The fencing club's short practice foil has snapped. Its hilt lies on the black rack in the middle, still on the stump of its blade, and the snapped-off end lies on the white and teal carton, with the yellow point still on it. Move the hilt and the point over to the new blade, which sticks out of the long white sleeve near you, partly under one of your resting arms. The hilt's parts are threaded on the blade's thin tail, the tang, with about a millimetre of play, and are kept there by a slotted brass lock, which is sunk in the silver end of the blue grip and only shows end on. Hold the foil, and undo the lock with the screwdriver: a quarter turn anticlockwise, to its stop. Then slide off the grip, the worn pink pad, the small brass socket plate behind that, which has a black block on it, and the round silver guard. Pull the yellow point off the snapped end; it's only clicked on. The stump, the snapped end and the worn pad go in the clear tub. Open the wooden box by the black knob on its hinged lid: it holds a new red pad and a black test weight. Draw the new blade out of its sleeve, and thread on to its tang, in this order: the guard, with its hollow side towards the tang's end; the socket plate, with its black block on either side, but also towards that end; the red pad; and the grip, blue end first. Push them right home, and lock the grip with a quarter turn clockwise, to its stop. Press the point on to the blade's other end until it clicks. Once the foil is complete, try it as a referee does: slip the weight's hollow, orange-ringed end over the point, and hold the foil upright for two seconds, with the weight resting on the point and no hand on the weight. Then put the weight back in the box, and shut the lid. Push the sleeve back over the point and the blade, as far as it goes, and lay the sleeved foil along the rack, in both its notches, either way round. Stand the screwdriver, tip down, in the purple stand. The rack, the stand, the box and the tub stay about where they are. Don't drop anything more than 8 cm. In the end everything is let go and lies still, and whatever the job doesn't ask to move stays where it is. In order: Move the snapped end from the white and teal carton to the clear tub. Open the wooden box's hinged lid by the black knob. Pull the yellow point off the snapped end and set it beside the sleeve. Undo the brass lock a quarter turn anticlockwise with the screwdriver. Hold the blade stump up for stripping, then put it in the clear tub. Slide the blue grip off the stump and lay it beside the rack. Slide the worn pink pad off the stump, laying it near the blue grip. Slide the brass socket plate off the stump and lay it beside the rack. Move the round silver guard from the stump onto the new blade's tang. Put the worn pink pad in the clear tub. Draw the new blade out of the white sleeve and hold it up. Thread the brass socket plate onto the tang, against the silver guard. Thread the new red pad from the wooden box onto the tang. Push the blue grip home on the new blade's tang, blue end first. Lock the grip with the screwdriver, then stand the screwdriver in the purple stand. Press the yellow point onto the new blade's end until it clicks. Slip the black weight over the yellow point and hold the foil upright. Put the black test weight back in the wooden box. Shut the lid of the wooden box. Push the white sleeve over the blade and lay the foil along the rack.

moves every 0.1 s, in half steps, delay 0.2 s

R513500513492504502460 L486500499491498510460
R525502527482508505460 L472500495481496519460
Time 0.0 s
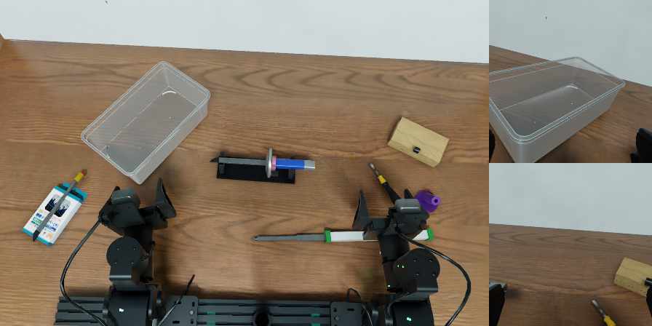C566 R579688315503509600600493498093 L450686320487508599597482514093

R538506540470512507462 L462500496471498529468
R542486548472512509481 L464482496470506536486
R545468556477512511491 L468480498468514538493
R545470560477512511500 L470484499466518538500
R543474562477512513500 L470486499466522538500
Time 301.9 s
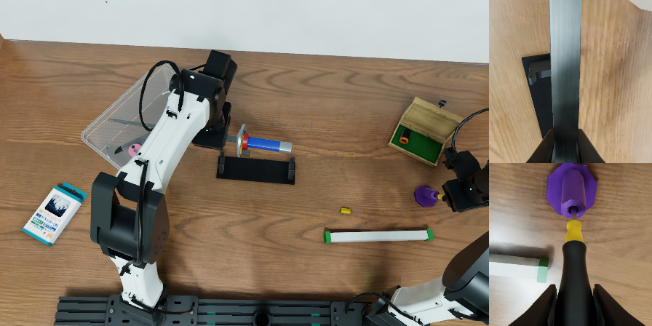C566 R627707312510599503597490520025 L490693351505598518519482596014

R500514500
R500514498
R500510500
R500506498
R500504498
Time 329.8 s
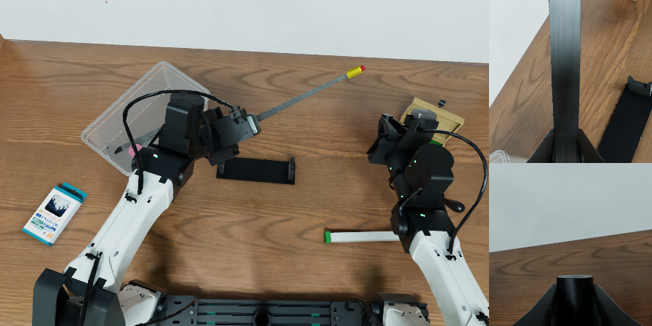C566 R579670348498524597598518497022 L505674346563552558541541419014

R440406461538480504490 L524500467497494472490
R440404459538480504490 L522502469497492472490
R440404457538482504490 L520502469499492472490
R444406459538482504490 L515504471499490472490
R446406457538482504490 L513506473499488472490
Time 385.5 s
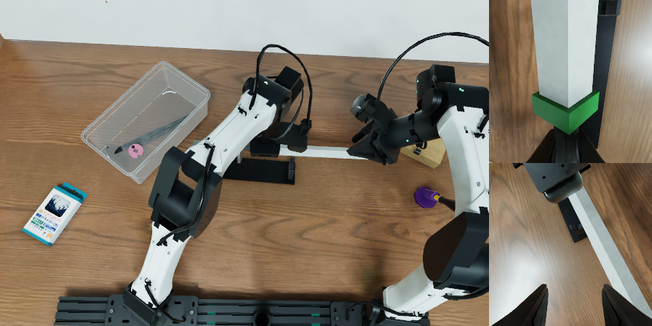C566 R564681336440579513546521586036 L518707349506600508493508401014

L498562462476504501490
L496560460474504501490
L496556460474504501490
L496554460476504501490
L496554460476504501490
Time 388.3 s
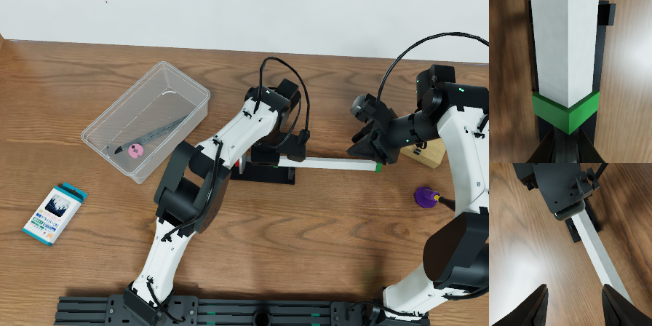C566 R564681336440579513546521586036 L519718346507600499492499400014

L494522494
L494518492
L494514494
L494514494
L494514494
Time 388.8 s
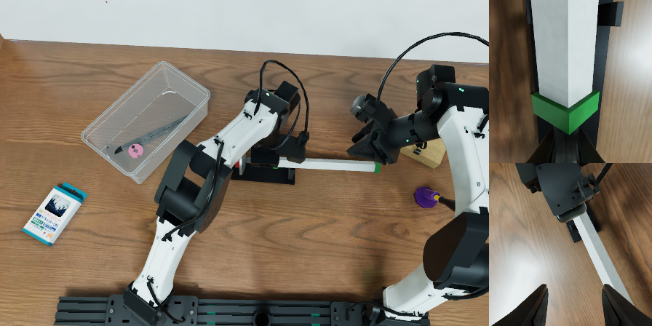C566 R564681336440579513546521586036 L519720346508600499492499400014

L494514494
L494514494
L494512494
L494508494
L496506494
L496506494
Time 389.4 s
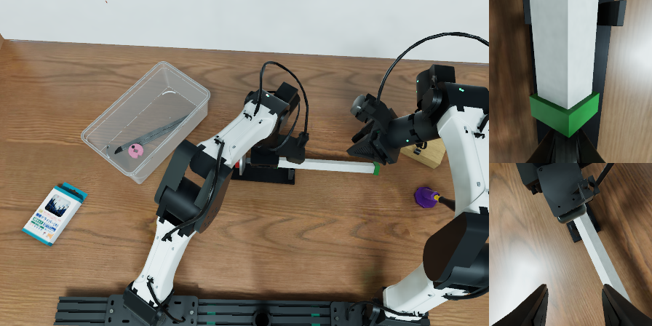C566 R564681336440579513546521586036 L519721346508600499492500400014

L496506494
L496506494
L496506494
L496506496
L496506496
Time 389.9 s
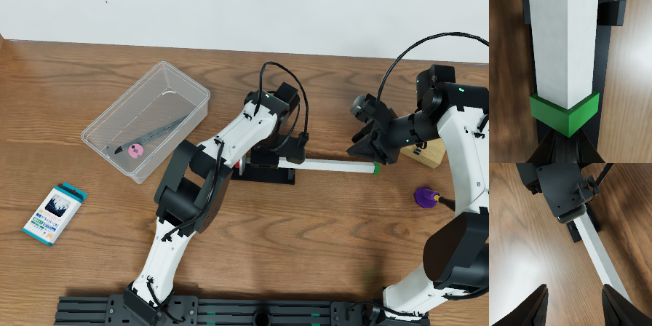C566 R564681336440579513546521586036 L519721346508600499492500400014

L496506496
L498506498
L498506498
L498506498
L498506498
L498506498
L498506498
L498506498
L498504498
L498506498
L498506498
L498506498500500500527
L498506498500500502527
L498502500500500500519
L507488512
L506488510
L508488510
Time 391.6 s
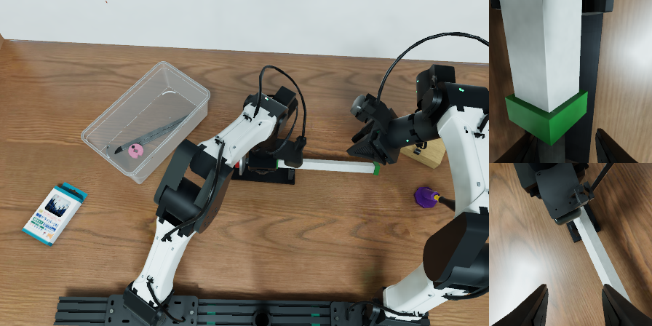C566 R564681336440579513546521586036 L517723345506600497492497400039

L513454517510500496500
L517418523514500491500
L513382519514500491500
L507360512512500493500
L481364485512500493500
L458376464512500493500
L441400447508500496500
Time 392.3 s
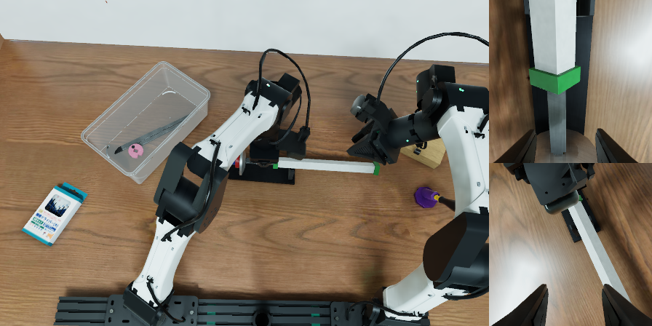C566 R564681336440579513546521586036 L517710345506600496492497400039

L435426439
L439448441
L443456443
L451458450
L460462458504504498500
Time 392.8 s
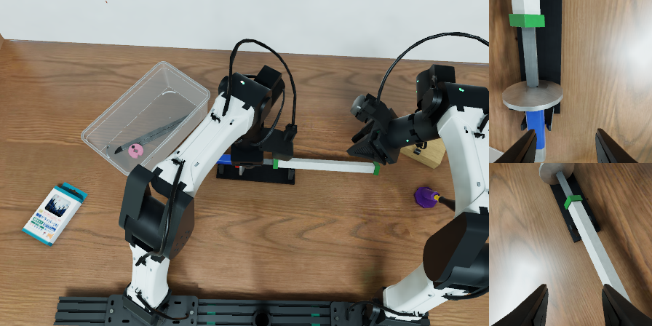C566 R564681336440579513546521586036 L506694336508600499494500400039

L468468466
L472474469
L477480473
L479484475
L481486477500504500500
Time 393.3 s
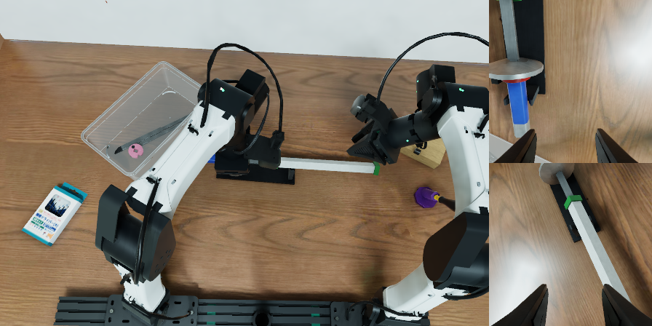C566 R564681336440579513546521586036 L500689329508600500494501400039

L481486477
L483488479
L483488477500502500500
L485488479
L489488485
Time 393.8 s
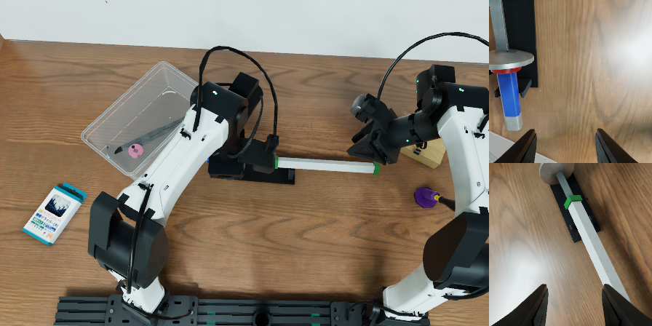C566 R564681336440579513546521586036 L497688327507600499493499400039

L491490488
L493490488
L493490488
L493490488
L496490492
L498496496
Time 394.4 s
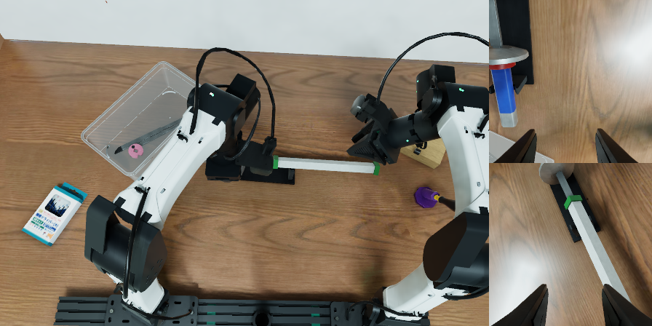C566 R564681336440579513546521586036 L496688325507600498493499400039

hold
hold
hold
hold
hold
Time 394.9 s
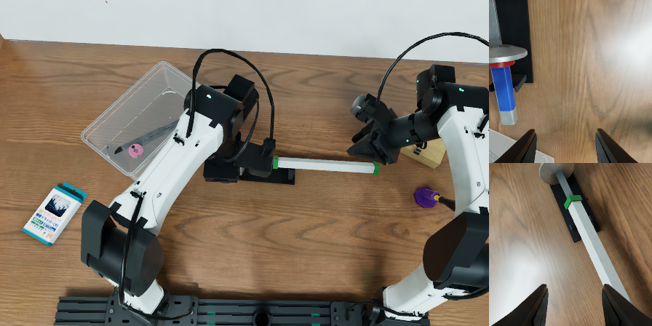C566 R564681336440579513546521586036 L495687324508600499492500400039

hold
hold
hold
hold
hold
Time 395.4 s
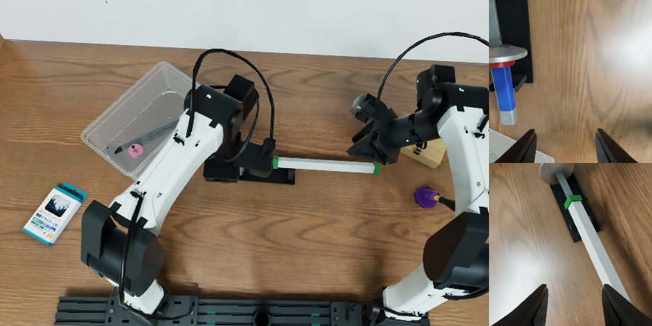C566 R564681336440579513546521586036 L495687324508600499492500400039

hold
hold
hold
hold
hold
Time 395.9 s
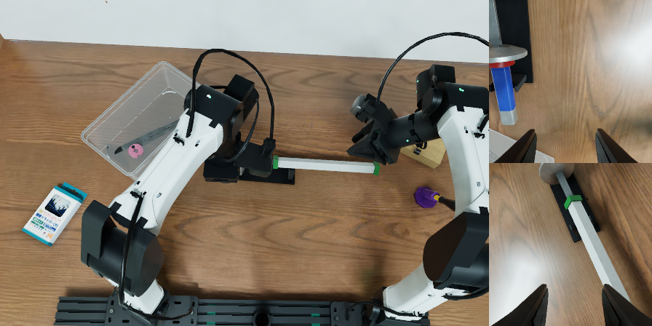C566 R564681336440579513546521586036 L495687324508600499492500400039

done
